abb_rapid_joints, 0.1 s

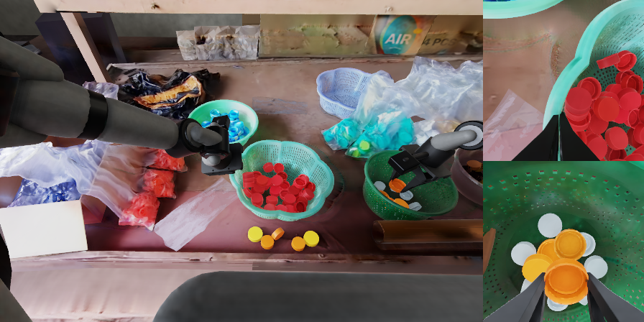R joints -53 69 -64 -82 -3 -25 -61, 452 -341 81, -4 25 -97, 93 37 6, 35. L joints -76 38 -101 -92 123 5 18, 501 87 86, 46 -31 -83, -11 -95 30, 1. Torso joints 612. Base. Camera 62 58 565, 69 1 -72, 2 -100 0
T_ROB_R: MoveAbsJ [-52.7,68.8,-63.9,-81.7,-3.5,-24.7,-61.2], vmax, fine, tool0;
T_ROB_R: g_MoveTo 34.8;
T_ROB_L: MoveAbsJ [-76.2,37.8,-101.0,-91.5,123.5,5.1,17.6], vmax, fine, tool0;
T_ROB_L: g_MoveTo 0.7;
Set_torso [612.1];
Set_base [0.0,0.0,0.0];

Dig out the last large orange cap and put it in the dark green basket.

T_ROB_R: MoveAbsJ [-51.4,68.2,-63.9,-81.6,-3.5,-23.8,-60.1], vmax, fine, tool0;
T_ROB_R: g_MoveTo 30.3;
T_ROB_L: g_MoveTo 0.0;
Set_base [0.0,-0.1,0.0];
